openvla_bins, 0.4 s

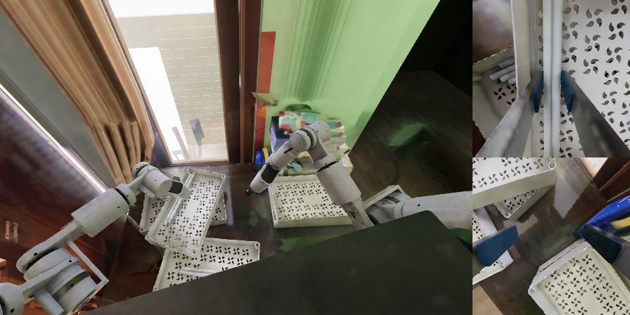R 73 101 802, -30 45 84, 53 -65 54, 94. L -241 165 882, 11 40 91, 96 19 -20, 23. Base. Head -16 52. Camera 853, -3 -65 -76

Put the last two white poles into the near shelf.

128 128 128 128 128 128 255 147 119 67 132 150 152 56 128 128 128 128 128
